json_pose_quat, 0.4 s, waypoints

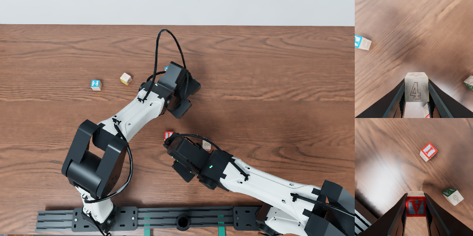R 179 7 86, 28 29 -91, 72 -69 0, 30. L 372 12 83, 27 -30 -92, -72 -69 1, 31. Camera 27 24 892, 34 0 -94, 0 -100 0
{"right": {"position": [0.179, 0.007, 0.086], "rotation": [0.082, -0.900, -0.383, -0.192], "gripper": 0.030}, "left": {"position": [0.372, 0.012, 0.083], "rotation": [0.085, 0.901, -0.382, 0.188], "gripper": 0.031}}

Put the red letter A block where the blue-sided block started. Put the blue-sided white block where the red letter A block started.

{"right": {"position": [0.234, -0.150, 0.093], "rotation": [0.052, -0.947, -0.244, -0.203], "gripper": 0.000}, "left": {"position": [0.364, 0.165, 0.087], "rotation": [0.053, 0.950, -0.238, 0.198], "gripper": 0.000}}
